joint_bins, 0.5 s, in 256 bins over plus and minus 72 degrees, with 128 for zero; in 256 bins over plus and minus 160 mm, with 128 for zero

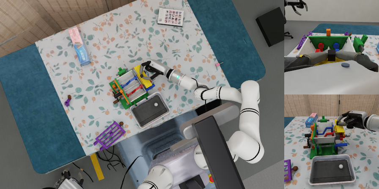R joints 37 -97 37 -81 -70 26 23, 459 -24 161, -11 97 -19, 99 11 -1, 13, tips -11 78 128, -9 116 134, -17 87 81, -34 86 77, -53 91 74. L joints 9 -78 17 -90 73 114 0, 179 479 152, 58 -18 -79, 74 52 43, 49, tips -5 60 135, -4 130 143, 7 85 85, 25 87 81, 44 93 78. Camera 255 77 1385, 10 -5 -99, -44 -90 0

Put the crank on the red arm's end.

128 128 128 129 126 127 130 80 128 125 129 128 132 129 128 128 128 128 128 128 128 128 128 128 128 128 128 128 128 128 136 128 128 128 128 128 128 128 128 128 128 128 128 128 128 128
